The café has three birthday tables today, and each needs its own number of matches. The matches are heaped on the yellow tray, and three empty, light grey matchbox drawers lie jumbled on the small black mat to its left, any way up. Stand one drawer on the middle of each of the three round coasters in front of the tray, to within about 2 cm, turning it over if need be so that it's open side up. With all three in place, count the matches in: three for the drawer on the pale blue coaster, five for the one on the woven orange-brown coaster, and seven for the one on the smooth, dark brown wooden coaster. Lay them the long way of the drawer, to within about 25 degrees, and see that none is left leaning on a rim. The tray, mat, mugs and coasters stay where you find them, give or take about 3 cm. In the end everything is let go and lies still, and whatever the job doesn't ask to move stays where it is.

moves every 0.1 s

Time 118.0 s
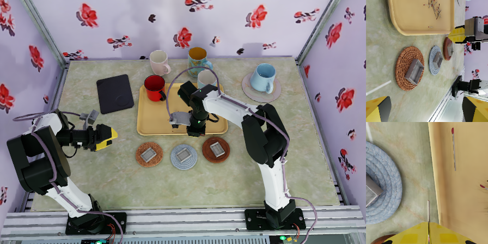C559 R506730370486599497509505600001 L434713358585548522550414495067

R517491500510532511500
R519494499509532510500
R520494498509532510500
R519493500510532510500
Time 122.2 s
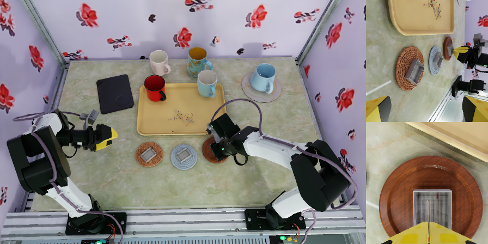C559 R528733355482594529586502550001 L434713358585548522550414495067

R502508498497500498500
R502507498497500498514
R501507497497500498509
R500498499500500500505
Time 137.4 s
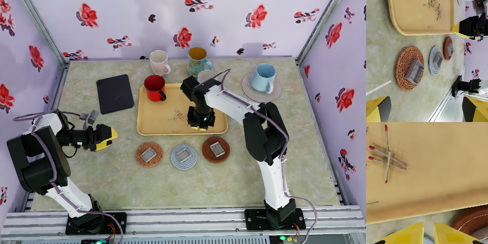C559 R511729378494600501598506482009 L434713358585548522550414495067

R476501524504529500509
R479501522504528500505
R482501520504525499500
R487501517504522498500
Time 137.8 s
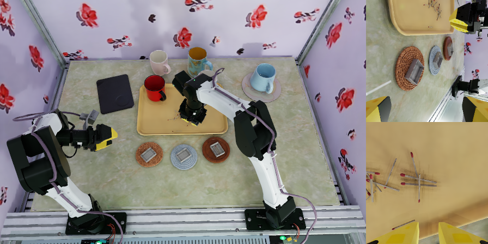C559 R502729386492600505588510454017 L434713358585548522550414495067

R492505512503517496500
R496508508502512496500
R498511505501509495500
R499511505501507495500
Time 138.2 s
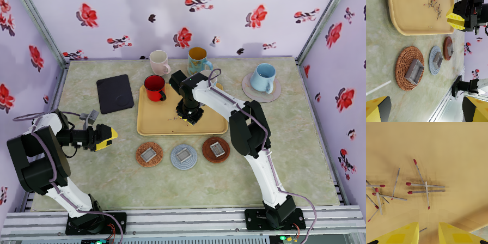C559 R501731388494600505582508443017 L434713358585548522550414495067

R498510506502505495500
R498509506502504496500
R498508505502504496500
R499505505502503496500
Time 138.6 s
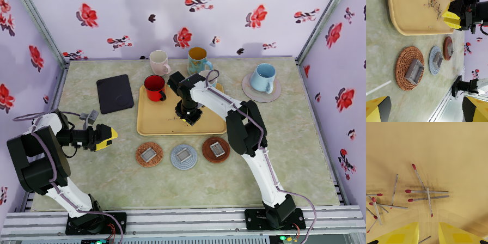C559 R500734389495600504579506439017 L434713358585548522550414495067

R499503504502501496500
R500502503503500497500
R500501503503500497500
R500502503503500497500
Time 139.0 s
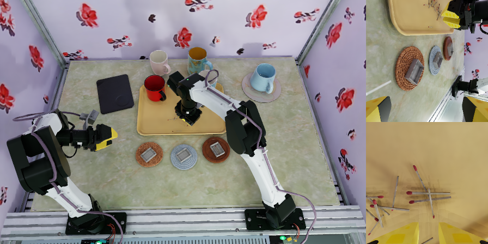C559 R500734389496600504579506438017 L434713358585548522550414495067

R500502503503500497500
R500502502502499497500
R500502502
R500501502
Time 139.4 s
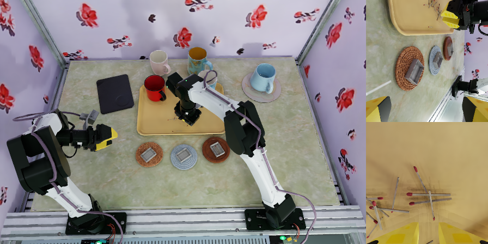C559 R500735389498600506579505439017 L434713358585548522550414495067

hold
hold
hold
hold
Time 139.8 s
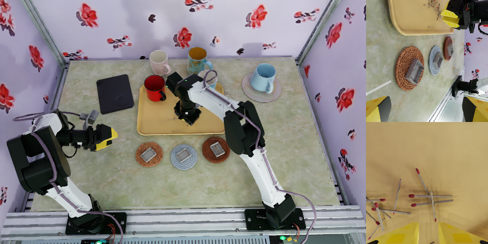C559 R500735390499600506579505439017 L434713358585548522550414495067

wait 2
R502504500499493499500
R504507501499486498500
R504510500498487498500
R505512500498491498500
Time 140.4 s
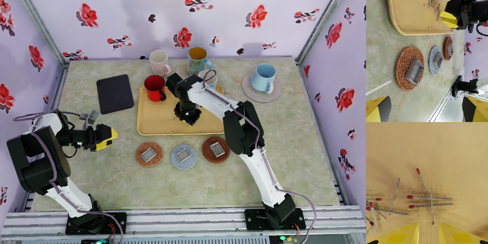C559 R500736389499600505584503445017 L434713358585548522550414495067

R505514499497494498500
R505515499497496498500
R504512499498497498500
R503508500
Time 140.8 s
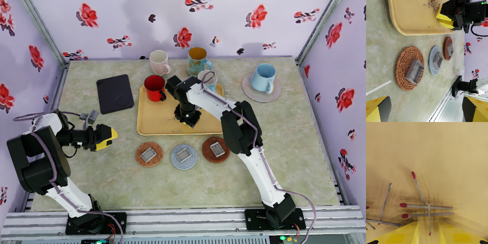C559 R500739389501600503585500447017 L434713358585548522550414495067

R503504501
R503504501
R503504501
R503504501
R503504501499499500482
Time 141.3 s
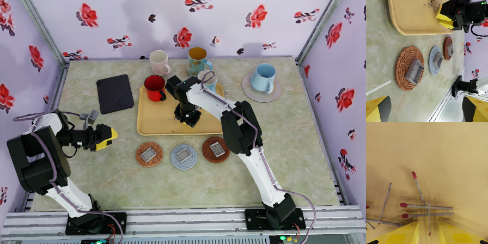C559 R500739389501600503585500448017 L434713358585548522550414495067

R503504500499499500482
R502503500499500500495
R502502499
R501496501501500501500
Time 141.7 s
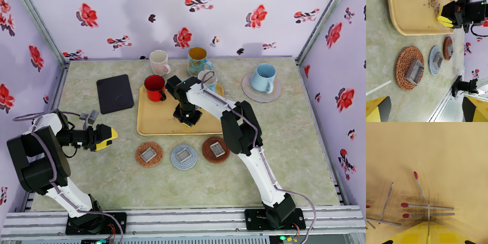C559 R500739389501600503586501449000 L434713358585548522550414495067

R500489502502500502500
R499480503504500503500
R498472504505501504500
R504470497504501504500
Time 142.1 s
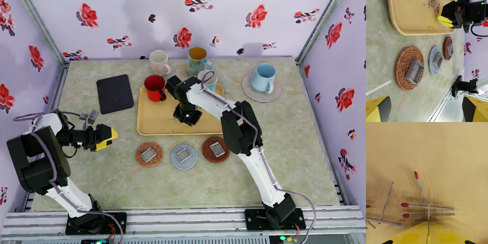C559 R500739389501600503586500450000 L434713358585548522550414495067

R509468491503501503500
R512467489503501502500
R509467492504501503500
R507468495504501504500
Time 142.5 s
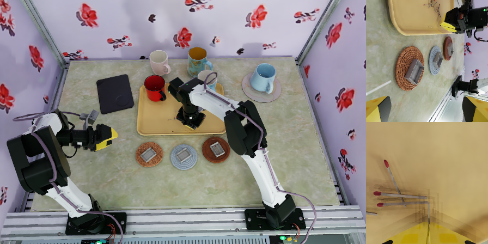C559 R504738384503600500586497450000 L434713358585548522550414495067

R506471496504501503500
R505472498504501504500
R506472498504501504500
R506472497504501503500
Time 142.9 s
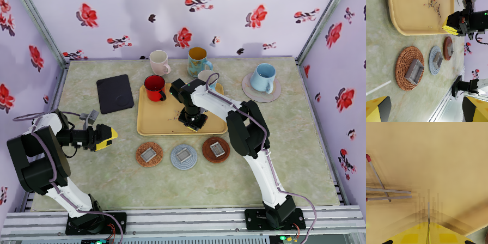C559 R506737382505600499586495450000 L434713358585548522550414495067

R505471498504501504500
R503472499505501504500
R502474500505501504500
R501475502505501504500
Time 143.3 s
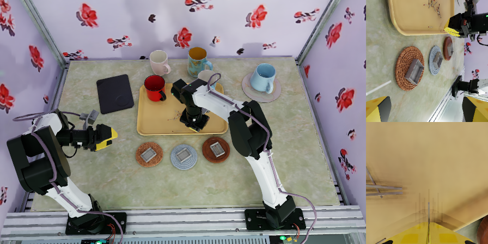C559 R507736380505600498586495450000 L434713358585548522550414495067

R500475504505501504500
R499475504505501504500
R499475504505501504500
R500477504505501504500
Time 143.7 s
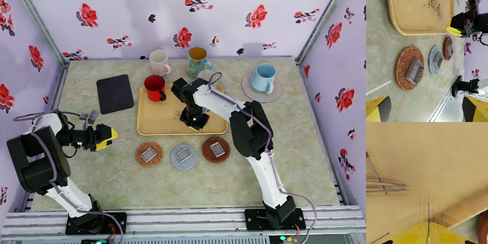C559 R507734381504600499586496450000 L434713358585548522550414495067

R500482503504501503500
R500491501
hold
R500504499
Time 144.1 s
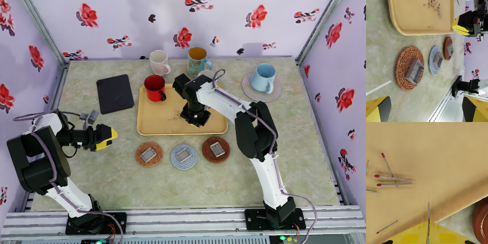C559 R507728382501600503586501449000 L434713358585548522550414495067

R500504499
R500504499
R499503500
R499502501
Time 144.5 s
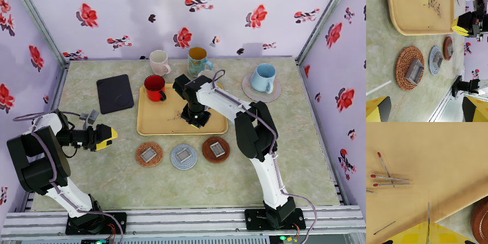C559 R508729381501600503586500449000 L434713358585548522550414495067

R499502501
R498502501
R499502501
R499502501
R503501495500494500500
R508501490501487500500
R513499484502479500500
R513490484505474502500
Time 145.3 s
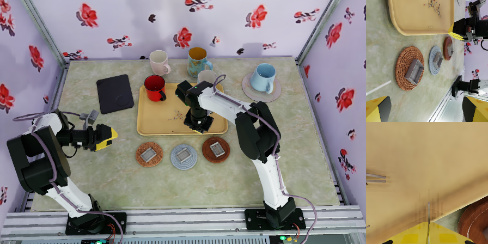C559 R512733376504600500591496459000 L434713358585548522550414495067

R511483488507471504500
R510483489508470505500
R510487489507469504500
R512491487506469503500
